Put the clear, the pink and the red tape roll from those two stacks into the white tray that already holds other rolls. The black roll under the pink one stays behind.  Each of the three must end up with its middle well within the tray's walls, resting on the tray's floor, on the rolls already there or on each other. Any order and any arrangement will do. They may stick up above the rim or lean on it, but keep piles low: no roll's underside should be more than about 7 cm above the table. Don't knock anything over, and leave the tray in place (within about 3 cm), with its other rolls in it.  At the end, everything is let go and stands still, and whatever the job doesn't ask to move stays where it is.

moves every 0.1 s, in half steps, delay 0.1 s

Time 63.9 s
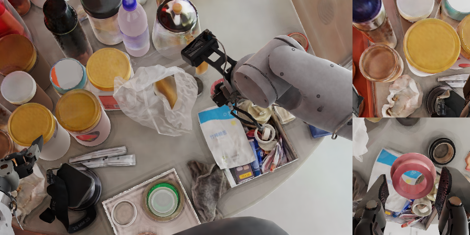C575 R524723323479596521570500571058e605665274 L419705296488559580599499516121e447699176

R410500387500468500490e469500519
R407500389499468502490e457498528
R407494395500466500490
R405494396500466500490
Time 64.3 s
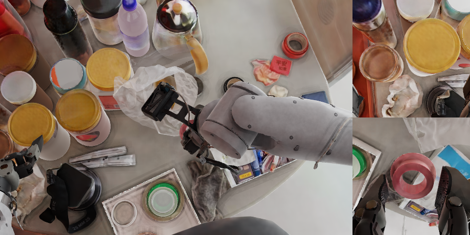C575 R506724301476596516553500585058e598666277 L419705296488559580599499516121e447699176

R402496393499466502490
R404500394499470502490e413500529
R404502394499472502490e403492528
R414514408502474501490
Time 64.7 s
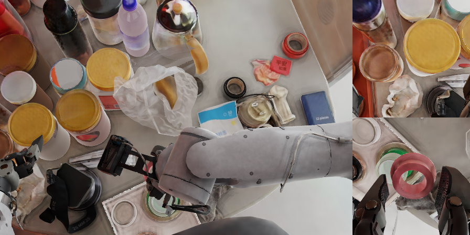C575 R487724279472596509533500594058e582669281 L419705296488559580599499516121e447699176

R420528414502478501490
R445546436500486500490
R463556452498492499490e455506496
R484550476e474496502
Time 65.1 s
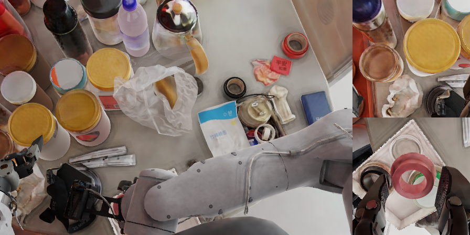C575 R473731265471595507521500598058e567671282 L419705296488559580599499516121e447699176

R495538494
R499518502
R503506499
hold
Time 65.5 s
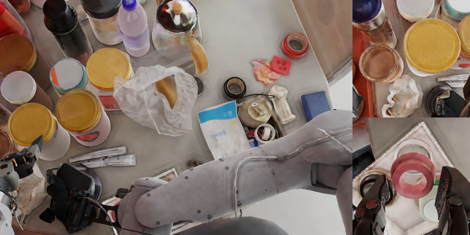C575 R472737263471596506520500598058e565672281 L419705296488559580599499516121e447699176

hold
R497508501
R497518501
R499530502
R499534502
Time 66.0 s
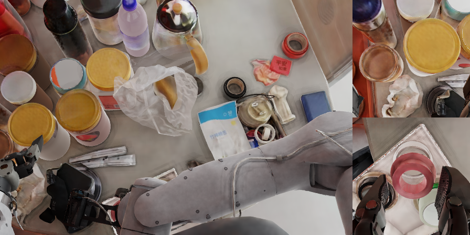C575 R472740263471595506520500598058e565672281 L419705296488559580599499516121e447699176

R500532500
R501528498500502500490
R501522498
R503516499e497498501
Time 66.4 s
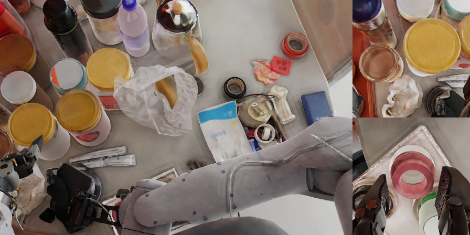C575 R471746263471595507521500598058e564674279 L419705296488559580599499516121e447699176

R500508500e499494504
hold
hold
hold
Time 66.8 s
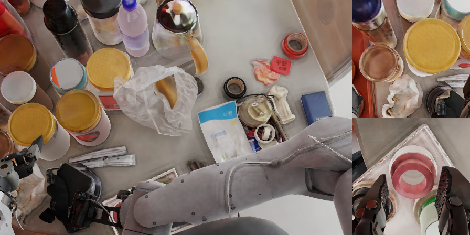C575 R471747263471595506521500598058e564674279 L419705296488559580599499516121e447699176

hold
R501500503500502500514
R499500502500500500514
R500500500500500500511
hold
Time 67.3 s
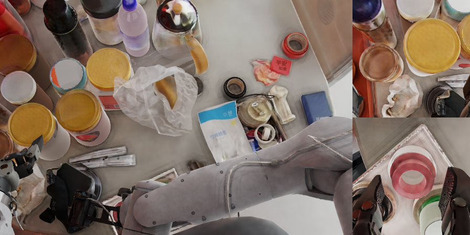C575 R471747263471595507521500598069e564674280 L419705296488559580599499516121e447699176

hold
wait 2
R500480500
R500464500
R499438504
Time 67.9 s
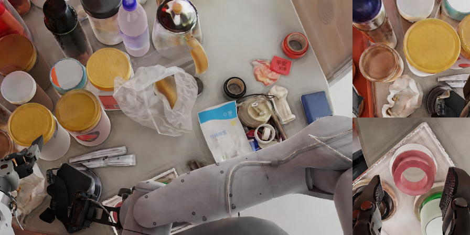C575 R472745263471596506521500598070e564673280 L419705296488559580599499516121e447699176

R501422504
R518412529501504503500
R541412551503508505500
R569436581503512503500
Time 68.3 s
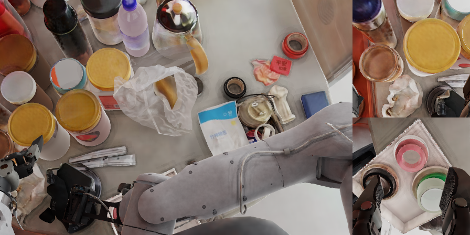C575 R475730265471595507522500597070e568667284 L419705296488559580599499516121e447699176

R588462593503512503500e608450511
R599484603503516503500e617456495
R603494606504516501500
R603498604502518501500
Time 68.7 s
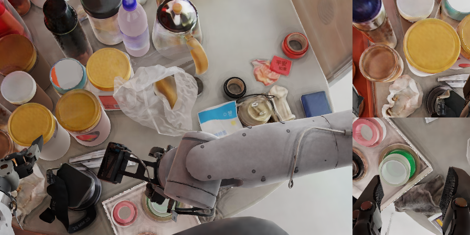C575 R491723283469594510530500595070e588659285 L419705296488559580599499516121e447699176

R601498604501518503500
R602498602503518503500
R606500603503520503500
R606502601501520503500
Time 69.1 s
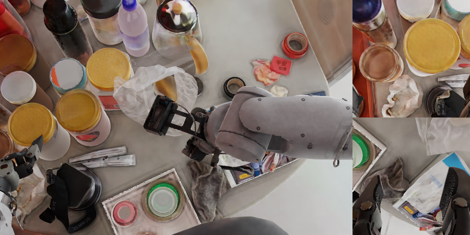C575 R510722303468593515540499592070e606654278 L419705296488559580599499516121e447699176

R606502603501520503500
R604502600501518503500e544492461
R604500600502518501500e536496467
R605502599501520503500
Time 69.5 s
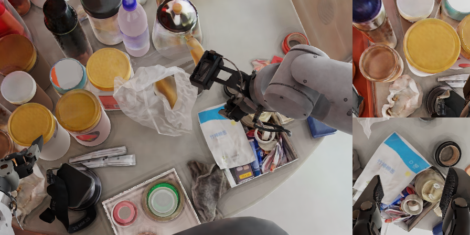C575 R530722323467593519550499587070e617650271 L419705296488559580599499516121e447699176

R603502598503518503500
R605502599504518501500
R601500597501516503500
R601502599501514503500
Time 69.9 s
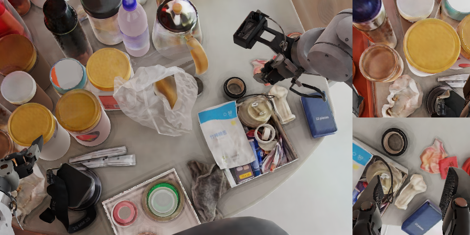C575 R551723342468592524559499581070e620649268 L419705296488559580599499516121e447699176

R598508600503514503500
R583526587501514503500
R574540576502512501500e463532524
R549554551500506500500e462536521
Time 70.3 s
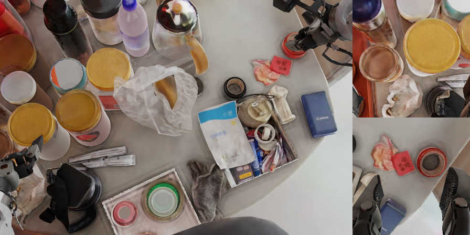C575 R570727361469591528566499575070e616650271 L419705296488559580599499516121e447699176

R527564527
R510556509
R504544501
R501524498
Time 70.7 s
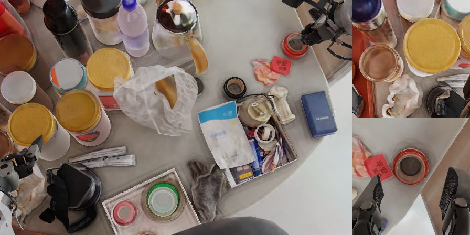C575 R575737367469590529567500574070e610656275 L419705296488559580599499516121e447699176

R501510496
hold
hold
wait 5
R501512498502500501519
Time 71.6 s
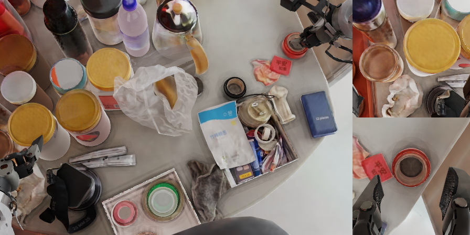C575 R575739366469591528567500574070e609657275 L419705296488559580599499516121e447699176

R497526495502500501519
R499542491500500500512
R498552493
R499552496
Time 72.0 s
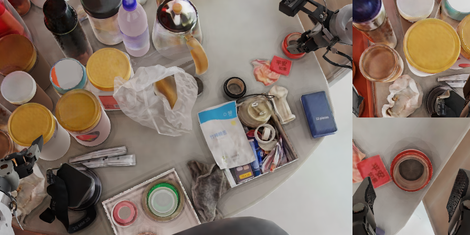C575 R575745366468590530567499574089e608659275 L419705296488559580599499516121e447699176

R499546497
R497534497
R497526497
R498514499
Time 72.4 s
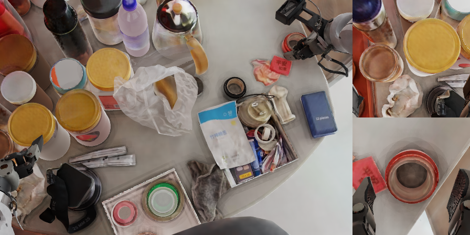C575 R575752366468590530567499574089e604662276 L419705296488559580599499516121e447699176

R498506499
hold
hold
R498502499500500500460
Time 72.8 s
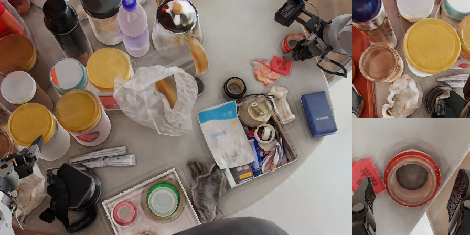C575 R575754365468590529567499574089e603662276 L419705296488559580599499516121e447699176

R498502499500500500460
R500502500500500500469
R500502500500500500479
R500502500498500499479
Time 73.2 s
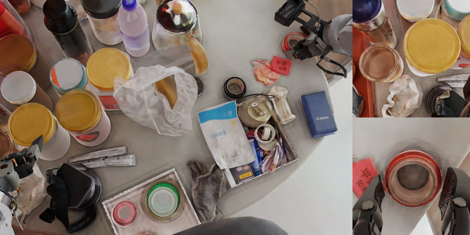C575 R575754366468590530567499574068e603662276 L419705296488559580599499516121e447699176

R501502498498500499479
R501484498
R501466498
R501440504
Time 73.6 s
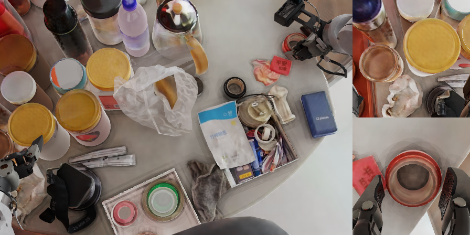C575 R575752365469591528567500574068e604661276 L419705296488559580599499516121e447699176

R500422506
R494400500504498501490
R488388492
R462402463501496503490
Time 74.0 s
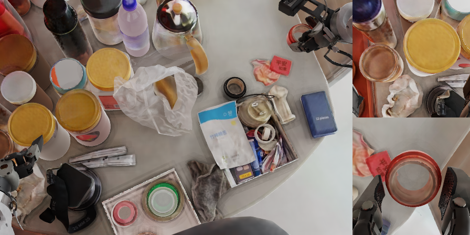C575 R574737363469591528566500575068e612656273 L419705296488559580599499516121e447699176

R437422434501492503490
R422454410502490501490
R420476403500492500490e532498464
R416492396498490499490e522506471
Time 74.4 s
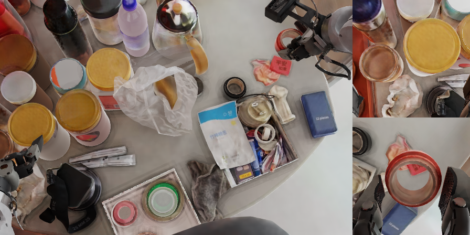C575 R561723350467590528564499577068e621650267 L419705296488559580599499516121e447699176

R413498397499490502490
R413500397499488502490
R415500397500488500490
R413500397498490499490
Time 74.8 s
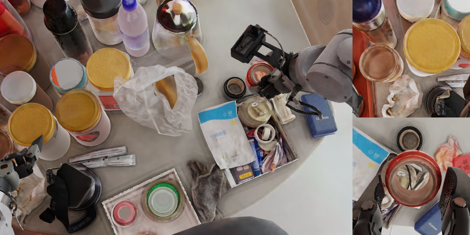C575 R543722330465590526559500581068e623652263 L419705296488559580599499516121e447699176

R412500394498490499490
R407500395499488502490
R406500392499488502490
R408500393497488501490e459552518
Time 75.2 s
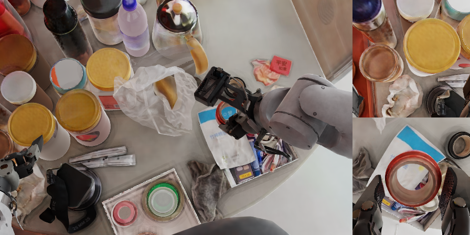C575 R526723310464590524554499584068e620656265 L419705296488559580599499516121e447699176

R406498392497488501490e448560519
R406500394497490503490
R404500392497490503490
R414506401497492501490
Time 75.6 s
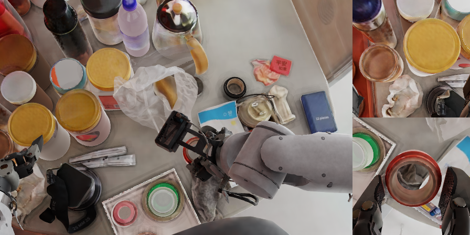C575 R509723289464591522550499587068e610666269 L419705296488559580599499516121e447699176

R418508409499490502490
R435514429499492502490
R447520441
R471528466
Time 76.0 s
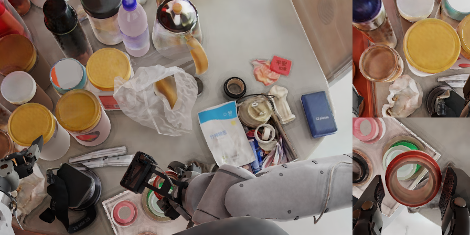C575 R495725274462590520546500589068e596674273 L419705296488559580599499516121e447699176

R484530478
R496518492
R499506496
hold
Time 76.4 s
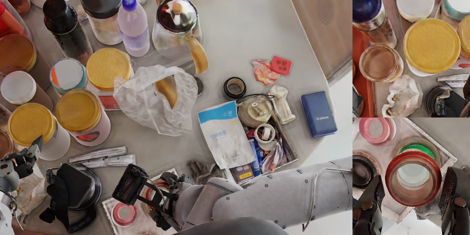C575 R492730270462590519546500589068e592677272 L419705296488559580599499516121e447699176

hold
R501510498
R501520496
R504532495
R506538495
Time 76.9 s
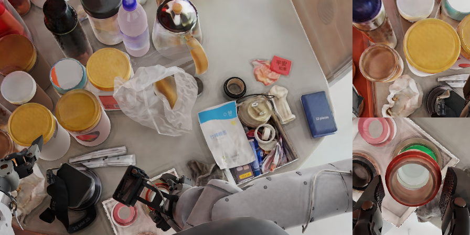C575 R491732269461590520546500589068e593678271 L419705296488559580599499516121e447699176

R505536497
R504532499
R502524501
R503520499
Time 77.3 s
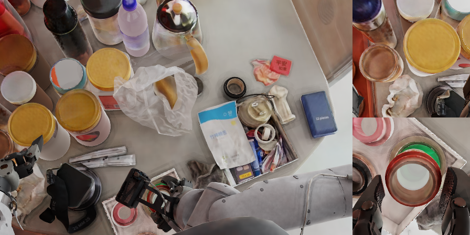C575 R492739269462590519546500589068e593679269 L419705296488559580599499516121e447699176

R501510498
Re499508491
Re498508493
hold
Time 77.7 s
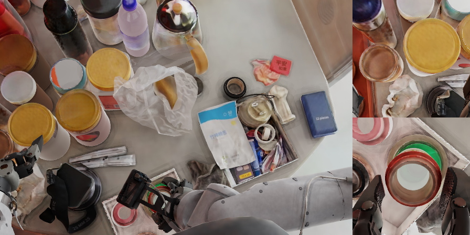C575 R492740269462590519546500589068e594680268 L419705296488559580599499516121e447699176

hold
R499498502500500500523
R499500502500500500523
R500500500500500500517
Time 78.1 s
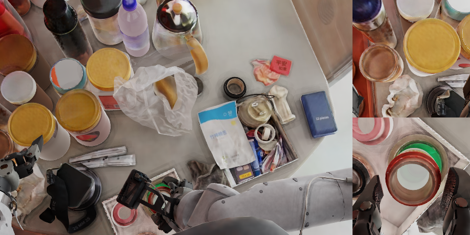C575 R492740269462590519546500589079e594681268 L419705296488559580599499516121e447699176

hold
hold
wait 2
R500484500
R500468500
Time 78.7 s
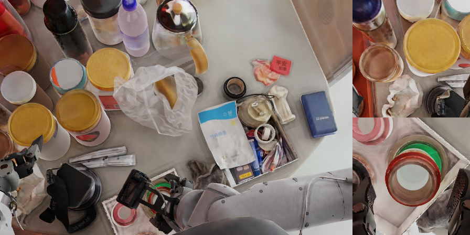C575 R492740269462591519546500589089e594681268 L419705296488559580599499516121e447699176

R499444504
R501430504
R522420516
R545416525
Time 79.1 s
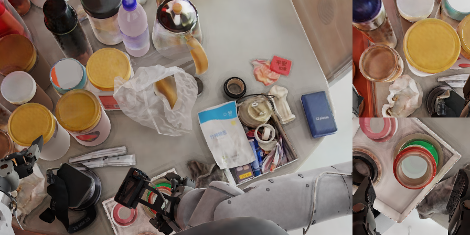C575 R493729268462591518545501589089e595677271 L419705296488559580599499516121e447699176

R579436542504502499500
R601454551
R608474551
R601486547
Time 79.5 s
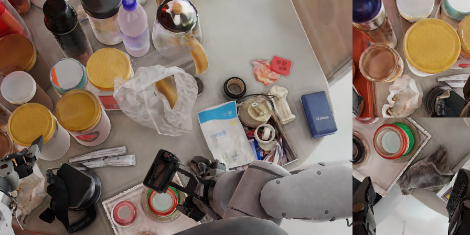C575 R508717275461590519544500590089e610666268 L419705296488559580599499516121e447699176

R587496538
R574498532
R556498522
R541498517
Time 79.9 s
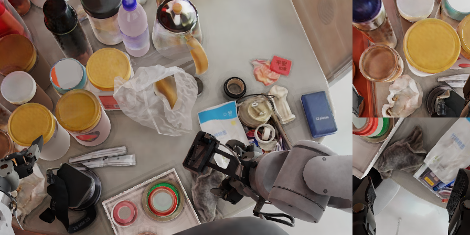C575 R523715282462590520545500589089e625655260 L419705296488559580599499516121e447699176

R522500509
R510500503
hold
hold
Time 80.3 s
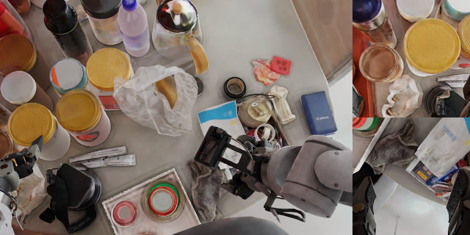C575 R527715284462590520546499589089e628651257 L419705296488559580599499516121e447699176

hold
hold
hold
hold
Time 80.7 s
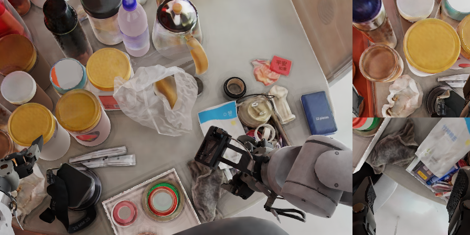C575 R527715284462590520546499589089e628651257 L419705296488559580599499516121e447699176

hold
hold
hold
hold
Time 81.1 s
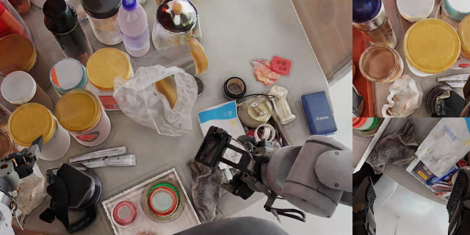C575 R527715284462590520546499589089e628651257 L419705296488559580599499516121e447699176

hold
hold
hold
hold
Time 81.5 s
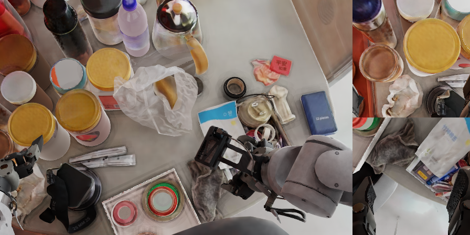C575 R527715284462590520546499589089e628651257 L419705296488559580599499516121e447699176

done
